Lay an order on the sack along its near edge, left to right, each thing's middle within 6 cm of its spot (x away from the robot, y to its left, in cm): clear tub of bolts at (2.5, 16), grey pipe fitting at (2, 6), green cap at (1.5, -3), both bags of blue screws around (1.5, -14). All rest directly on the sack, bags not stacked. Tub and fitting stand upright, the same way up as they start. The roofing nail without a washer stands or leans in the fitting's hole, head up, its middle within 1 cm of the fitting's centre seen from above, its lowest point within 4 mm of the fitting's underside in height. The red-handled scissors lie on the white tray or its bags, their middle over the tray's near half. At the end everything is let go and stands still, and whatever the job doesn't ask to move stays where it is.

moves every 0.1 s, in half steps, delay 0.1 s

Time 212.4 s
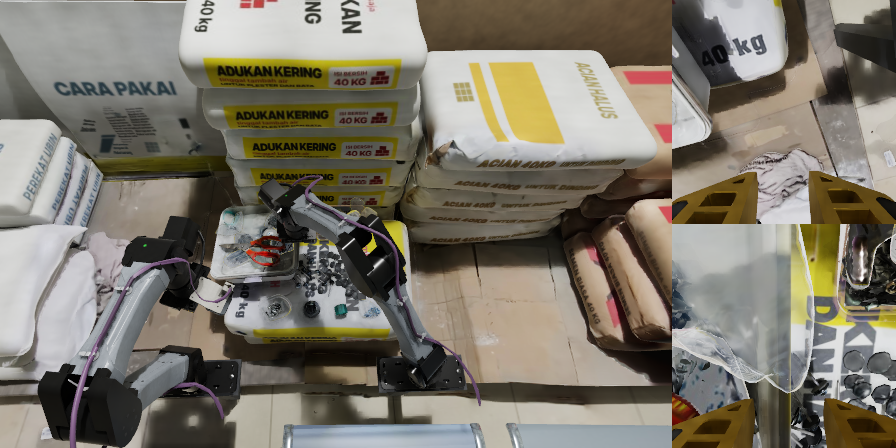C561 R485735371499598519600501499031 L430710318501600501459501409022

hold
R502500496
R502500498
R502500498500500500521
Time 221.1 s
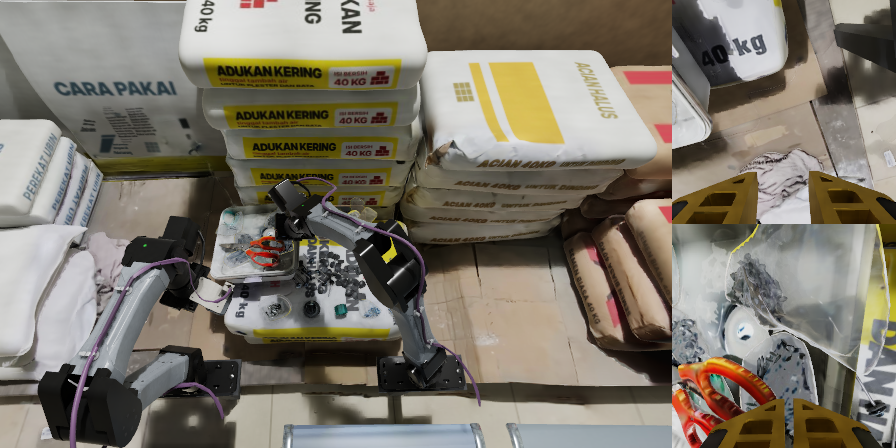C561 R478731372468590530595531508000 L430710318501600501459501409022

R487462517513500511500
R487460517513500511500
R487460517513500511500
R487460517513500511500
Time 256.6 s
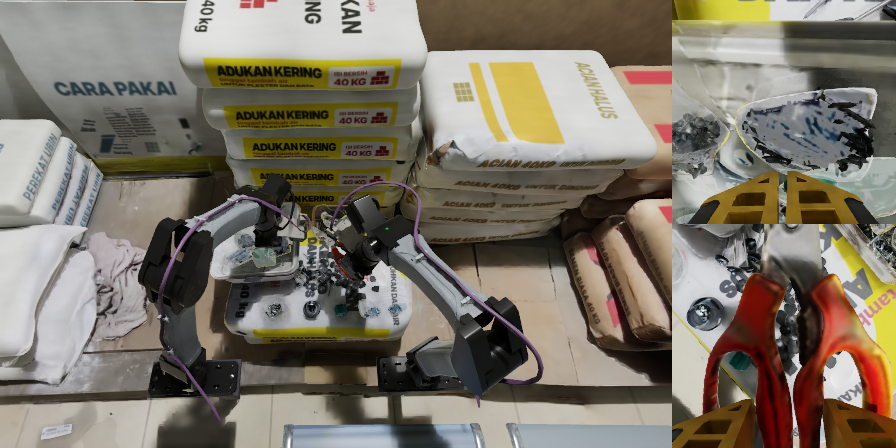C561 R520709345475595518567503574030 L466734369504599515494515401000

L504528504
L504528504
L504528504
L504528504
L502524502
L502516500
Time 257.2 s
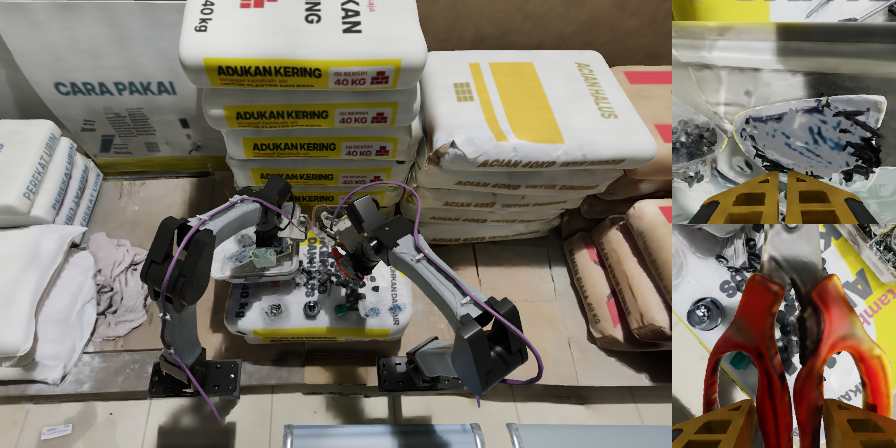C561 R520709345475595518567503574030 L466736370504599515494515401000

L502506502
L502506500
L502506500
L502506500
L502506500
L502506500
L502506500
L502506500
L502506500
L502506500
L502506500
L502504500
L502504500
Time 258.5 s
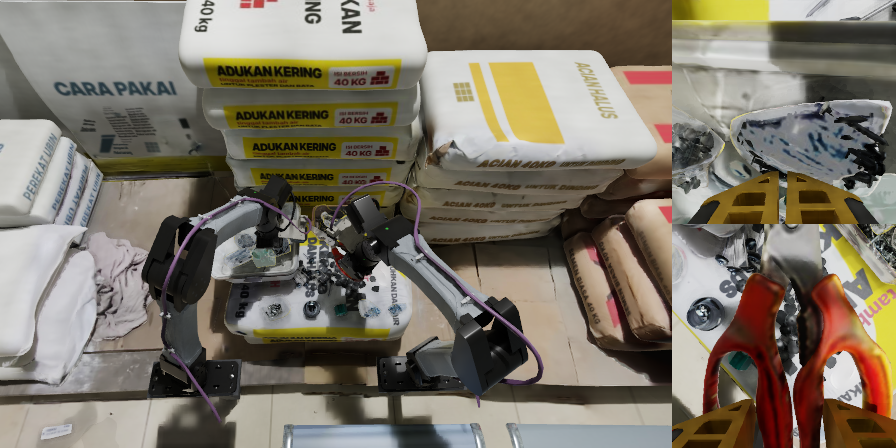C561 R520709345475595518567503574030 L467737370503599515494515401000

L502504500
L500504500
L508494494498502498500
L515486489498504494500
L519482483496504492500
L523478479494506492500
L525478473495506490500
L529476471493508490500
L530476469493508490500
L530476467493508490500
L528478469493508490500
L523478471493506490500
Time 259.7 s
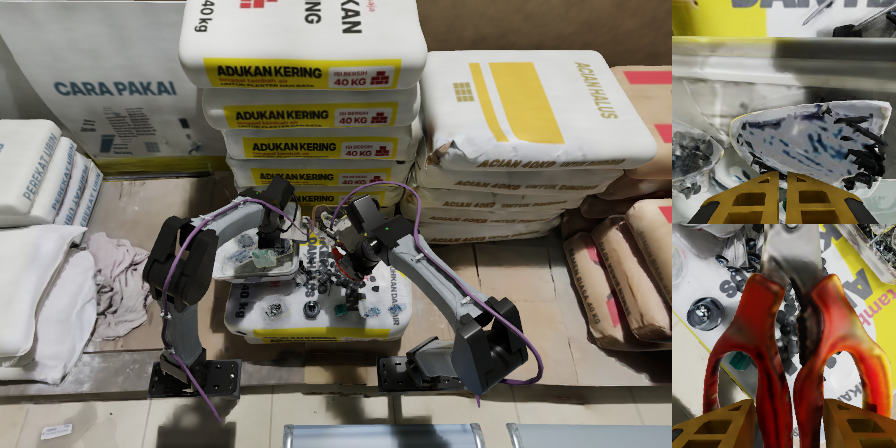C561 R520709345475595518567503574030 L468737369504599515493515401000

L519480473491506490500
L519480473491504490500
L519480473491504490500
L519480473491504490500
L519480473491504490500
L519478473491504490500
L517480473491504490500
L513482477492504492500
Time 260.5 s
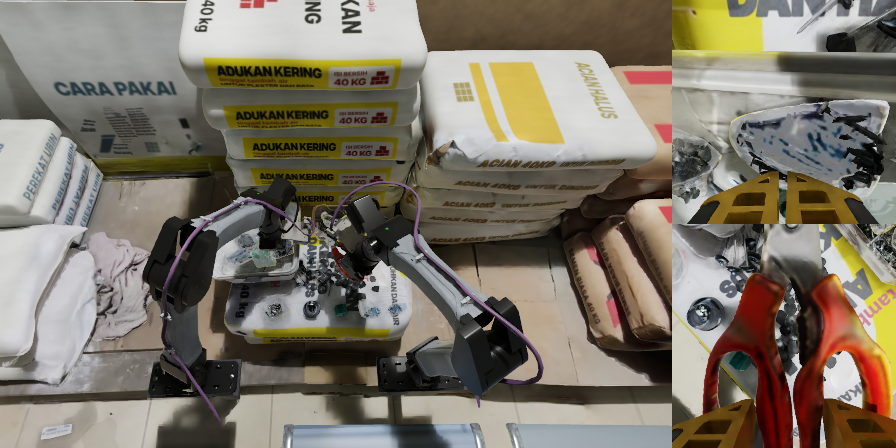C561 R520709345475595518567503574030 L469736368505599514492515401000

L507484482494502494500
L505484486496502496500
L503484486
L503484486
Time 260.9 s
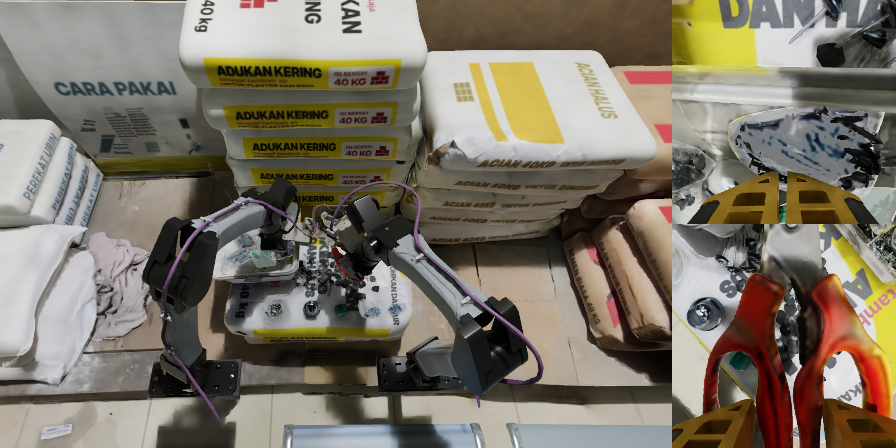C561 R520709345475595518567503574030 L471736367507599513491514401000

L503484488
L501484488
L501484488
L501484488
L501484488
L501484488
L498486490
L498490496
L498490500
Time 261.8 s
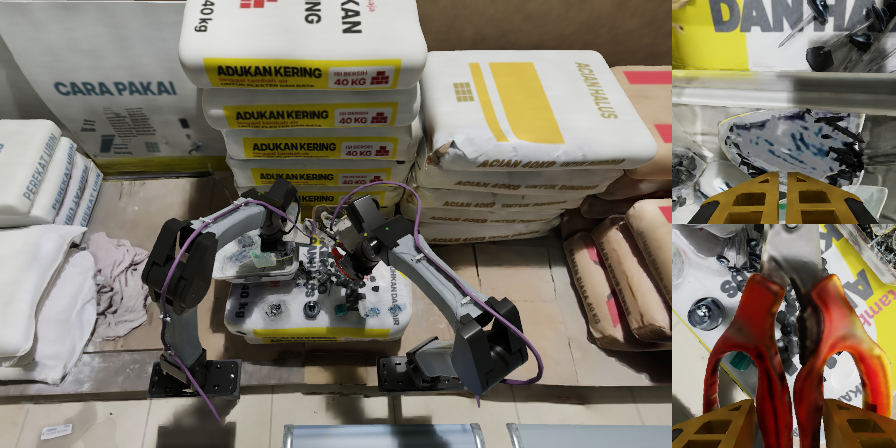C561 R519709345475595518567504574030 L471736366508599511491512401000

L500490504
L500490506
L500490508
L500490508
R512500507500506498490 L500490508
R523500513500510498490 L500490508
R531500518500514498490 L500486510
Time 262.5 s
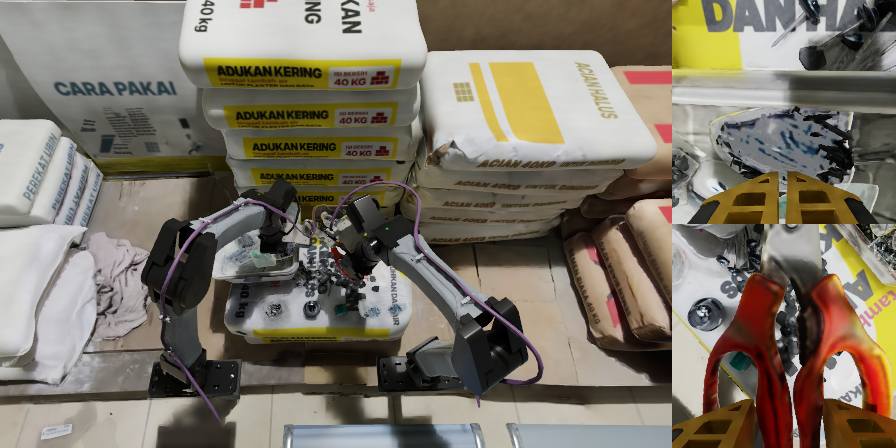C561 R520709345475595519567503574030 L471735365508599510491510401000

R535500520500516498490 L500484510506500498500
R527500513500512498490 L501470514510500497500
R520500509500508498490 L503456516514500495500
R512500505 L501434520520500493500
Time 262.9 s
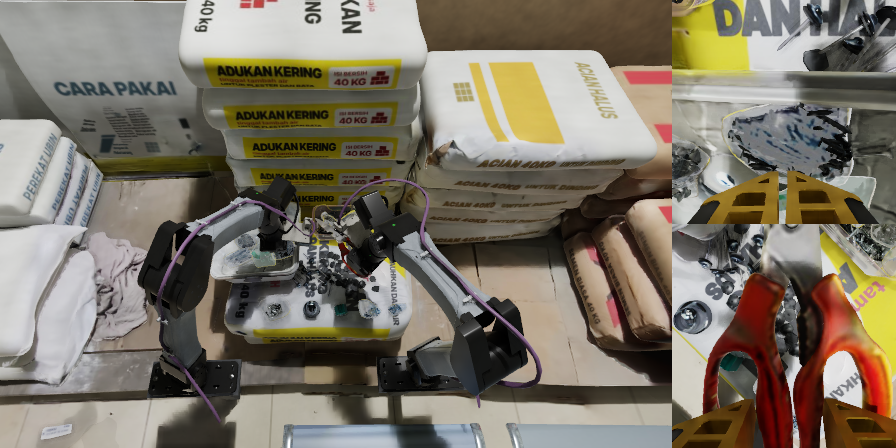C561 R524709347476595520572503570030 L471732365510599512491513401000

R510500502 L497420524522498491500
R508500502 L485410527527494489500
R508500502 L470406531527490489500
R508500502 L456432508512496499500
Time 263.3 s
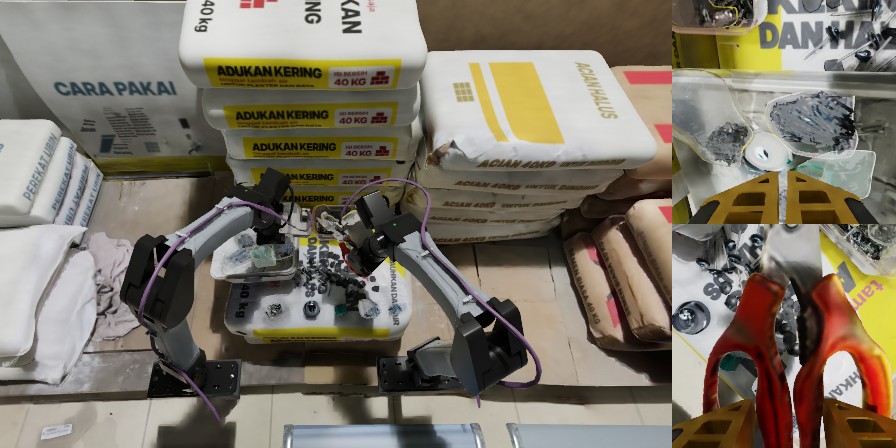C561 R524709348476595520572503569030 L472718367516596524493526404000

R508500502 L439462483494500508500
R508500502 L417484444475510519500
R508500502 L400488413465516526500
R506500502 L389484388467524526500
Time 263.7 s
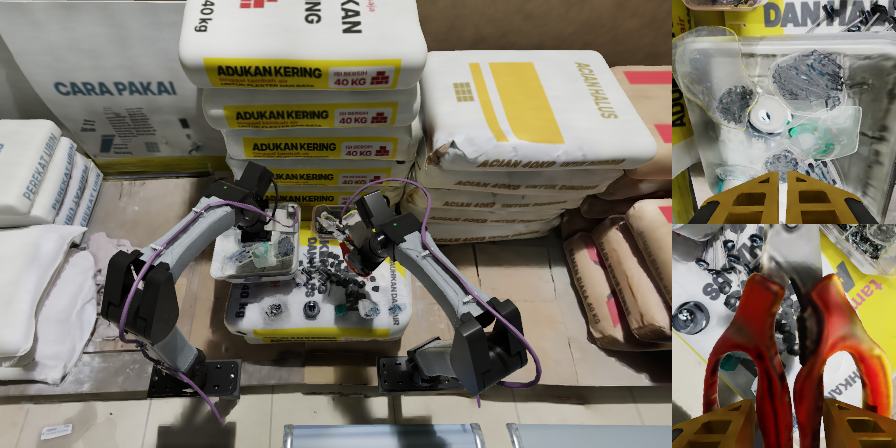C561 R524709348476595520572503569030 L463711363514597522492523403000

L384486370469528524500
L385500354475532521500
L387510350479536519500
L395512357483536517500
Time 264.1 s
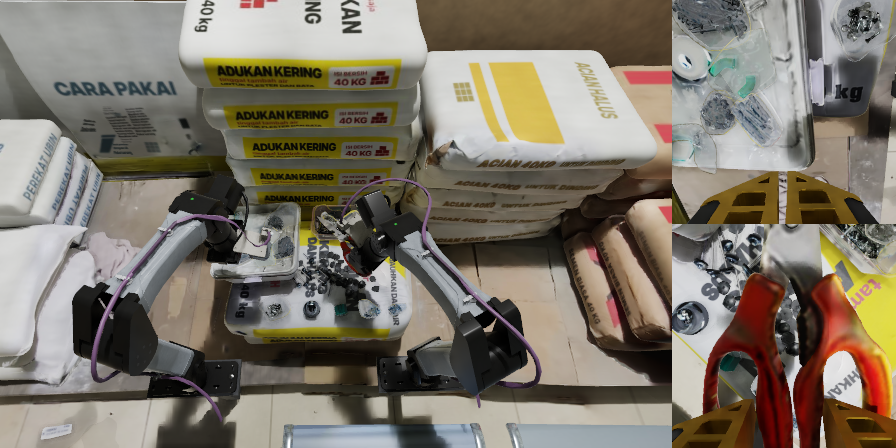C561 R525709348476595521572503569030 L447708343508599509480510403000

L400510367485538515500
L421510398487532513500
L436510421487528513500
L458510454489522511500
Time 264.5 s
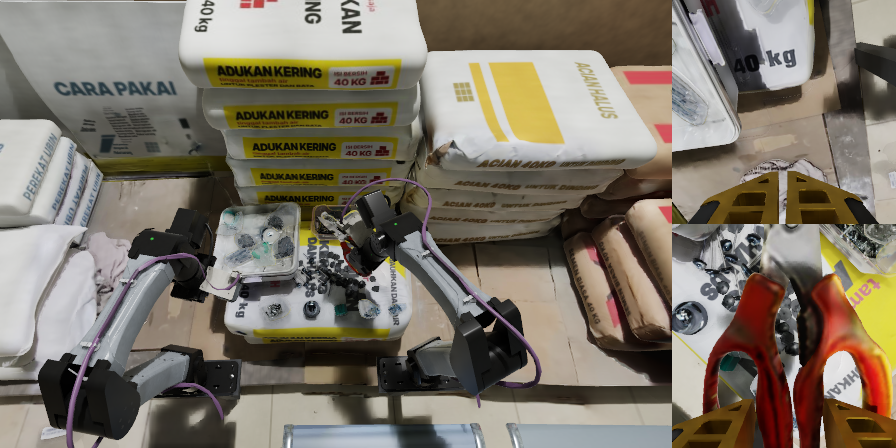C561 R525709348476595521573503569030 L434708322506600505467507406000

L471510477489514511500
L478508491491508512500
L480508495491504512500
L480508495491502512500
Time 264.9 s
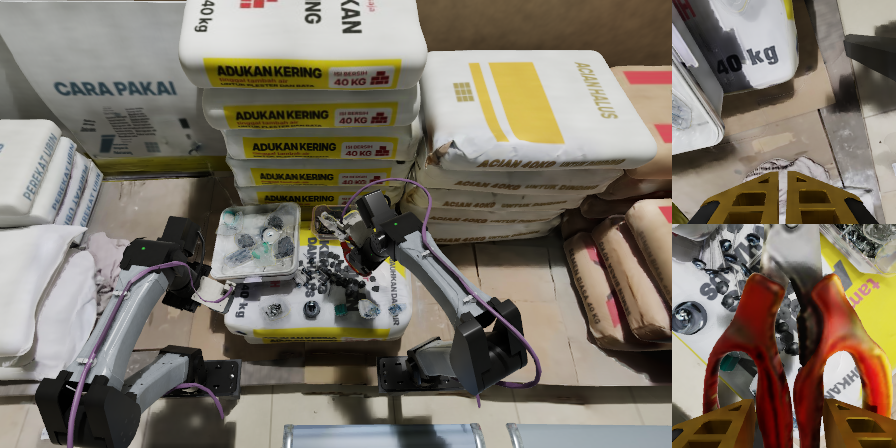C561 R525709348476595521573503569030 L432709318505600504460506408000

L480508495492502510500
L480508495492502510500
L480508497492500510500
L482508495492500510500
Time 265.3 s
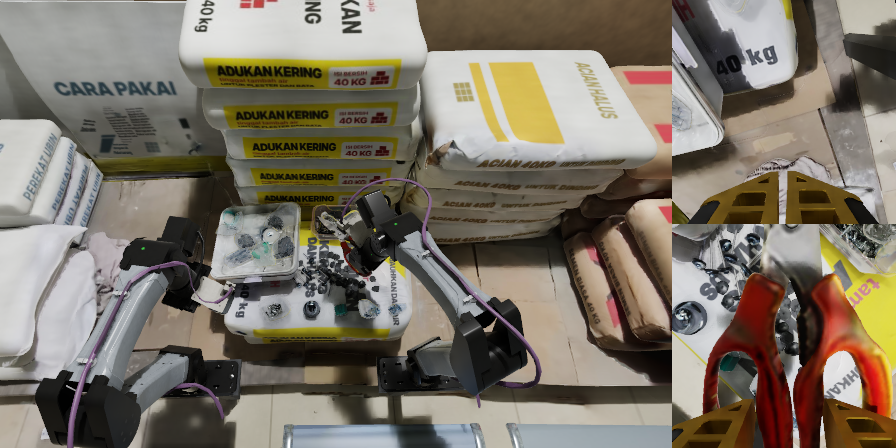C561 R525709348476595521573503569030 L432709318505600504459506409000

L482508495492500510500
L482508497492500510500
L482508497492500510500
L482508497492500510500
L482508497492500510500
L482508497492500510500
L484508497494500510500
L488504497496500508500
L492502498
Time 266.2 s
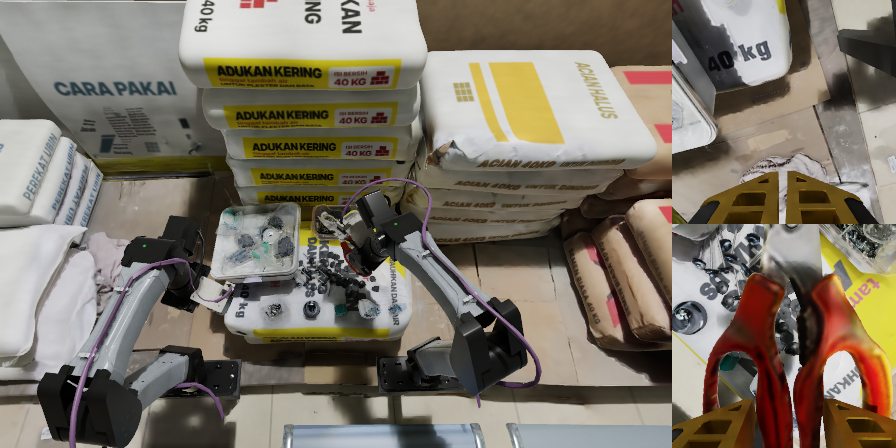C561 R525709348476595521573503569030 L431710318503600501459502409000

L494502498
L496502498
L496502498
L496502498
L496502498
L496502498
L496502498
R469502512500496498490
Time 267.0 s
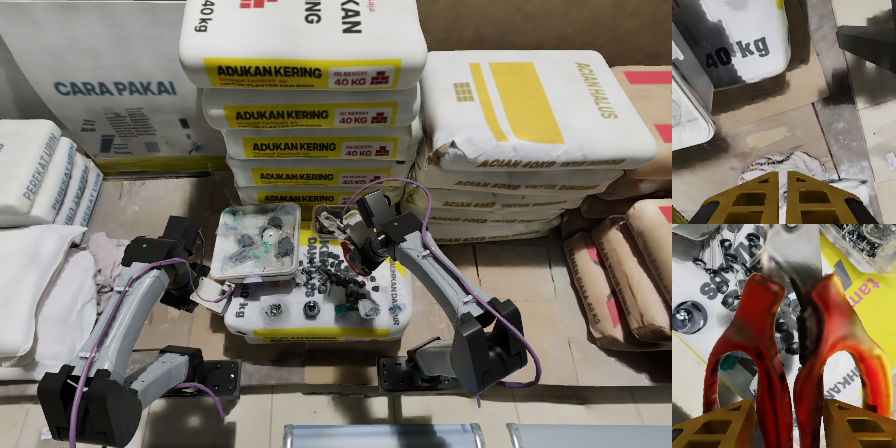C561 R525709348476595521573503569030 L430710318502600501459502409000

R437506527500492494490
R396512529497482490490
R371520520493474488490
R361520519495472488490
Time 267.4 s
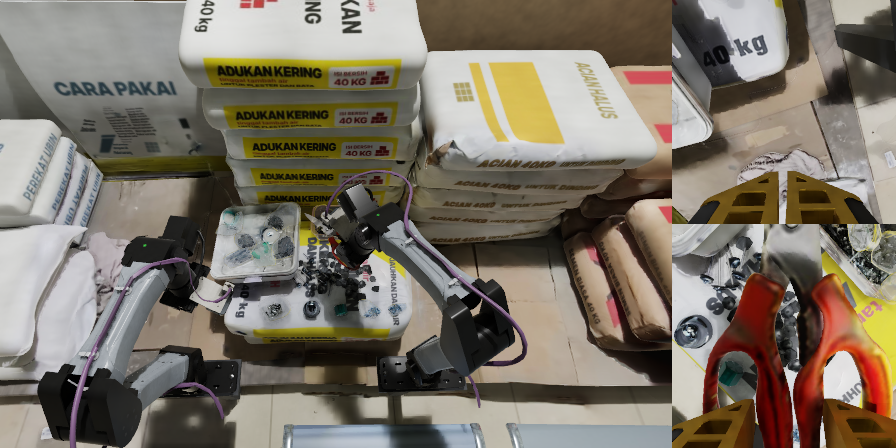C561 R514709352478596519568501573030 L430710318501600501459501409000

R363520519495472488490
R371516520497474490490
R379514518498474490490
R387526514499474486490
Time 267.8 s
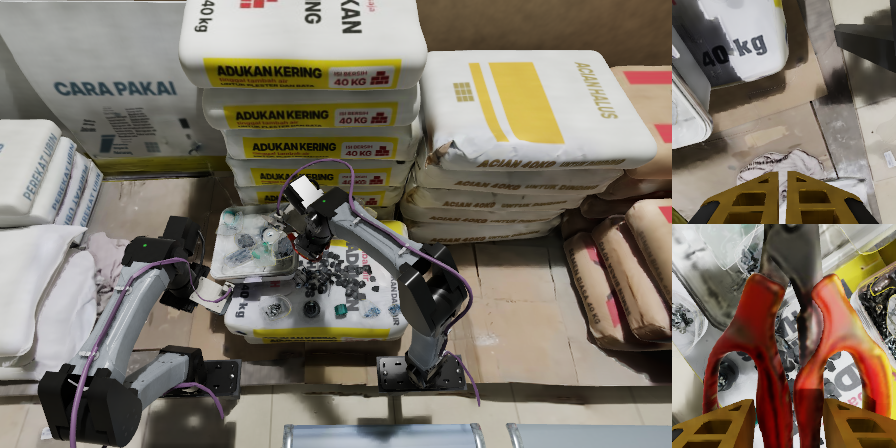C561 R489709358478596515555499584030 L430710318501600501459501409000

R389540515497474482490
R401562511495474478490
R412578508495476476490
R442588499495480476490
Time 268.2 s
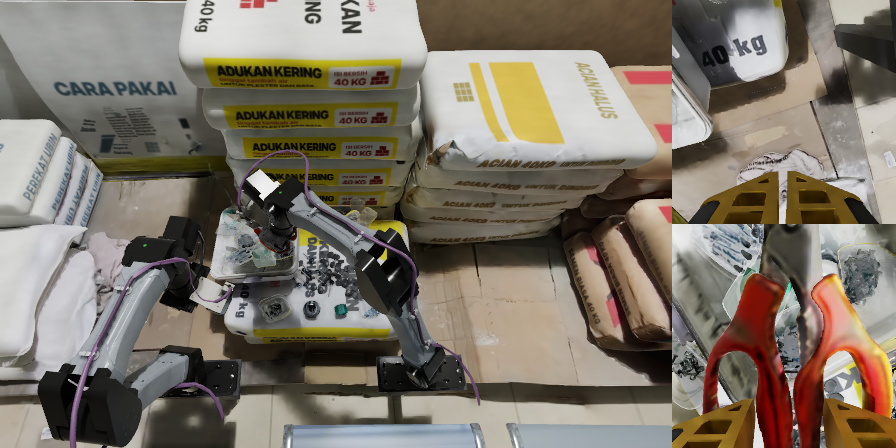C561 R468713365479597514546496589030 L430710318501600501459501409000

R462590494495484480490
R485584489495488484490
R492576492497490488490
R492554492500492492490
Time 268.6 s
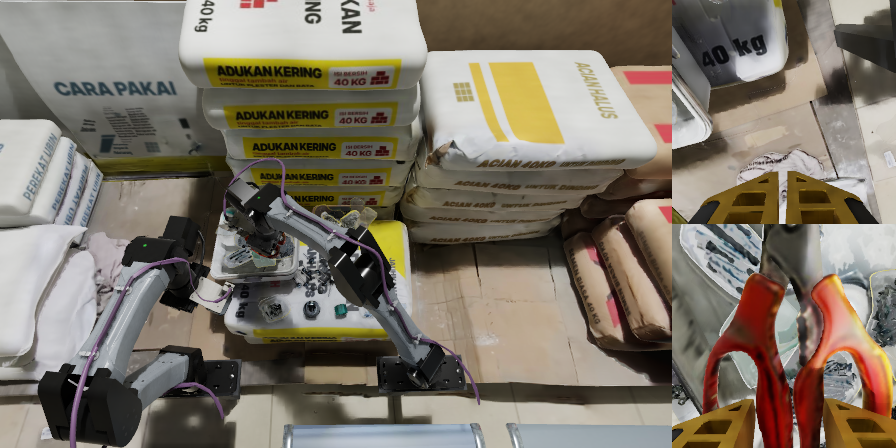C561 R462724366486598511541495591030 L430710318501600501459501409000

R495542490500492494490
R493540490500492494490
R493538488500492494490
R493538488500492494490
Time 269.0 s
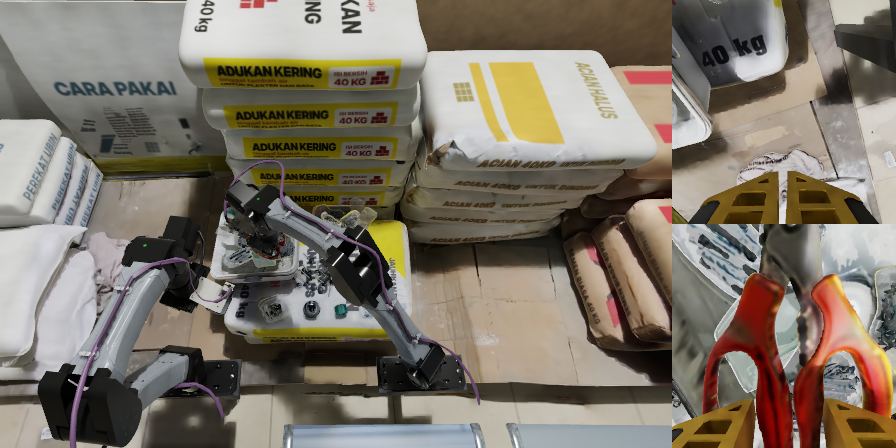C561 R462725366487598511541495591030 L430710318501600501459501409000

R493536488498492496490
R493538488498492496490
R493538488498492496490
R493538488498492496490
R493538488498492494490
R495538488498492494490
R495534488498494496490
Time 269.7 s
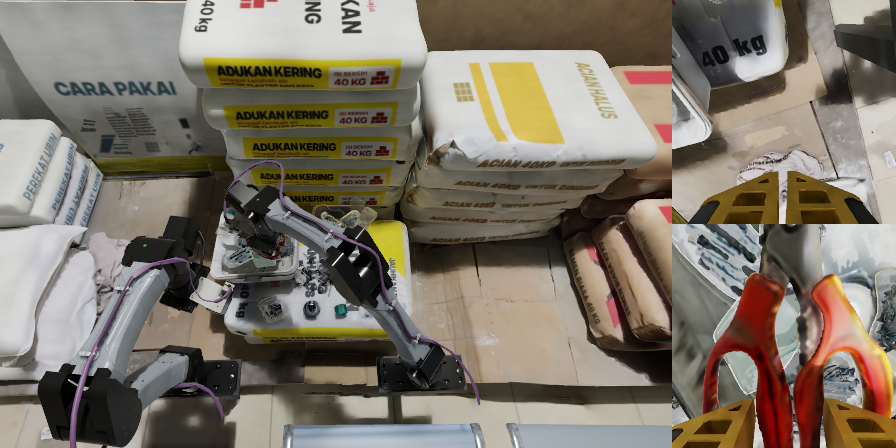C561 R461726366487599511540495591030 L430710318501600501459501409000

R497528490498494496490
R496526492500494496490
R494524492500494496490
R494524492
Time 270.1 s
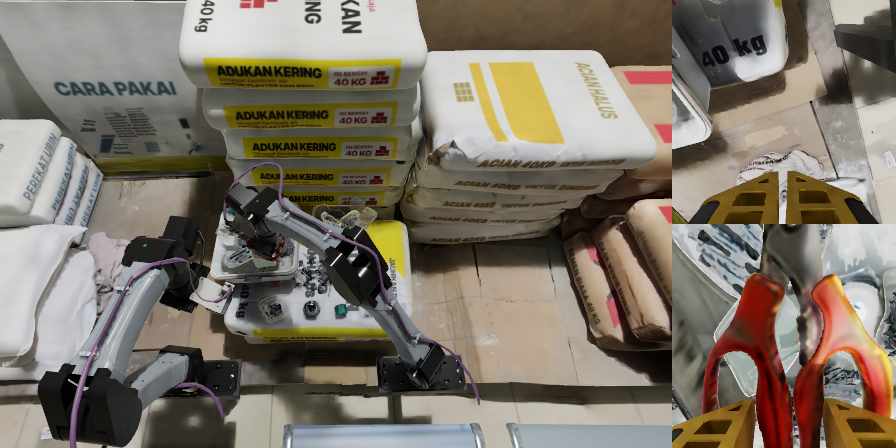C561 R461727365488599511540495592030 L430710318501600500459501409000

R496522492
R496522492
R496524492
R496524492
R496524492
R496524492
R496524492
R496524492
R496520492
R498516494
R500510498
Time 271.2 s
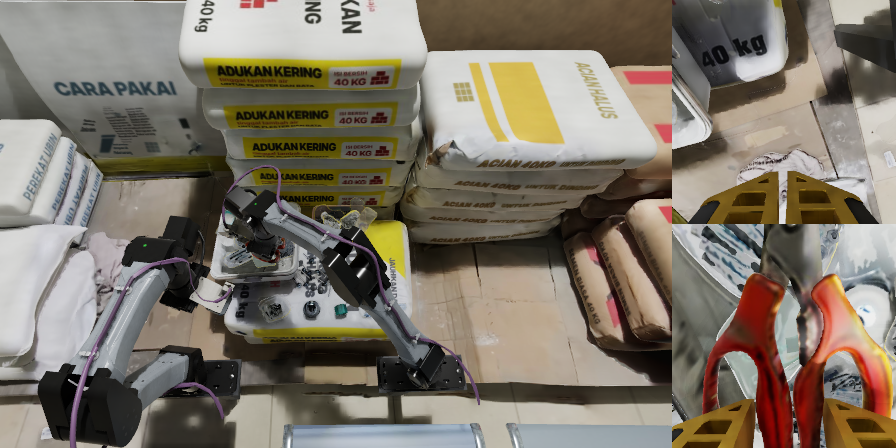C561 R461729364489599511538494592030 L430710318501600500459501409000

hold
hold
hold
hold
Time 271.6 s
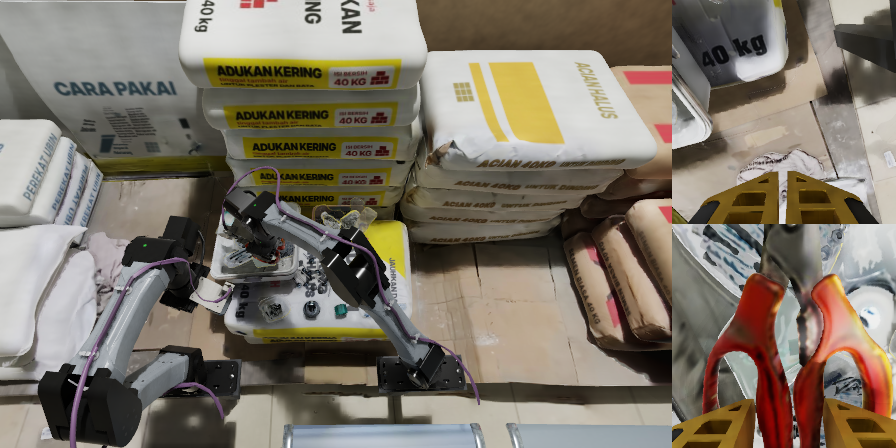C561 R460729364489599511537494593030 L430710318501600500459501409000

R502510502
R502518502
R500524500
R500526502
R498524502
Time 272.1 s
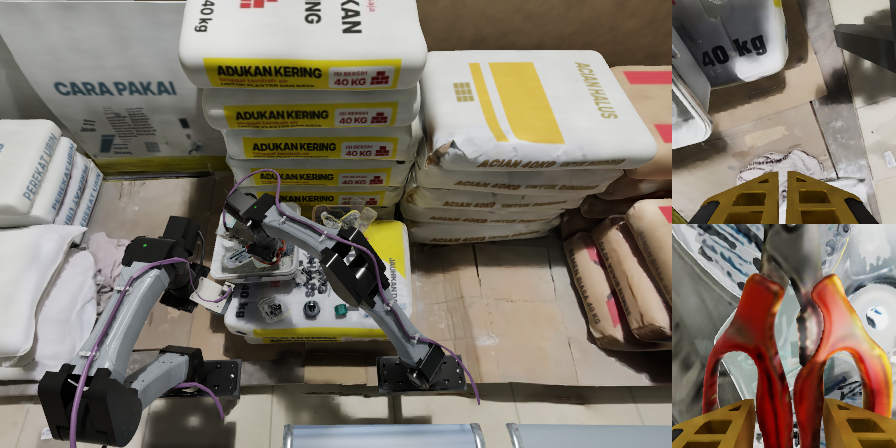C561 R461732364489599510537494593030 L430710318501600500459501409000

R498518504
R498514504
R498512504
R498510504
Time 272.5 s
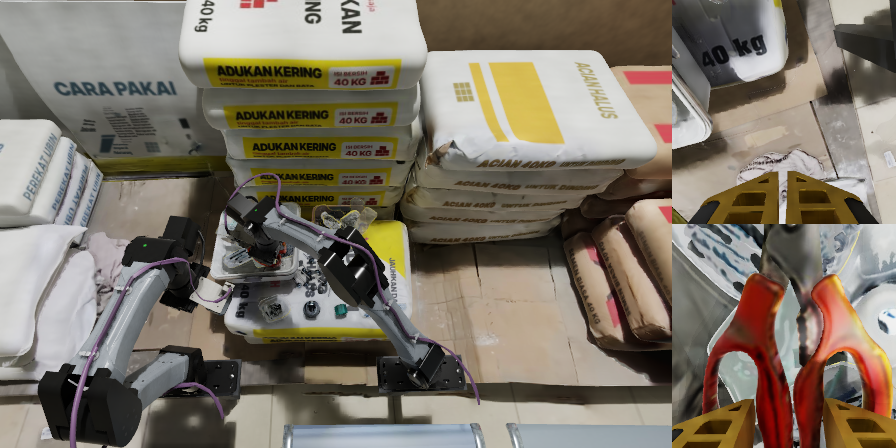C561 R461735364490599510537494593030 L430710318501600500459501409000

R500510502
R500508502
R500504502
hold
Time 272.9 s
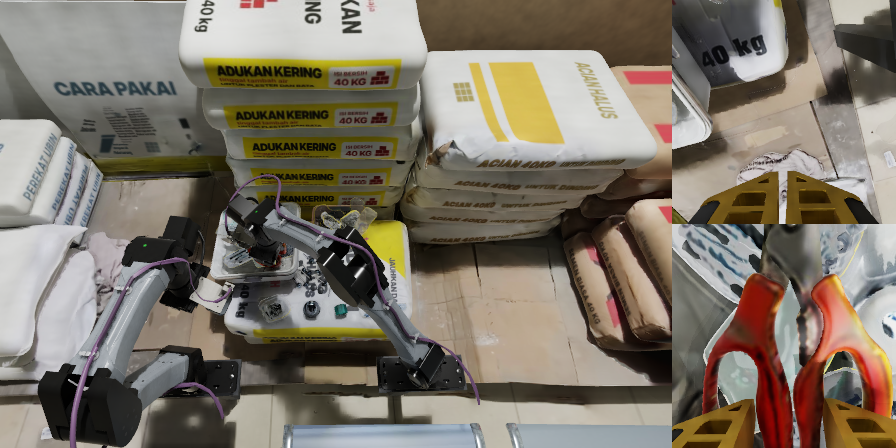C561 R461736364489599511537494593030 L430710318501600500459501409000

hold
R500502502500502500514
R500502502500502500509
R500502502500502500505
